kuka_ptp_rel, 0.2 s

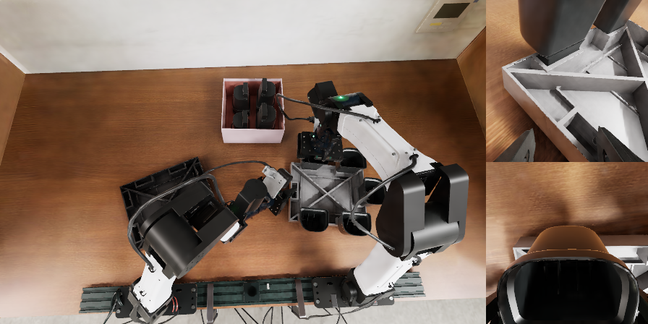R joints 10 110 84 -64 0 19, 352 -189 96, -3 -1 -100, -14 -99 1, 77. L joints -48 123 38 60 11 -9, 288 -116 33, 46 -79 -42, -78 -58 24, 42. Camera 66 22 794, 37 -1 -93, -4 -100 -1

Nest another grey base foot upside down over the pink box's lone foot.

R: PTP_REL {A1 -0.64, A2 1.11, A3 8.22, A4 -7.08, A5 -1.89, A6 2.18}
R: GRIP(69.2)
L: PTP_REL {A1 0.03, A2 0.01, A3 0.05, A4 -0.03, A5 0.03, A6 0.00}
L: GRIP(41.5)
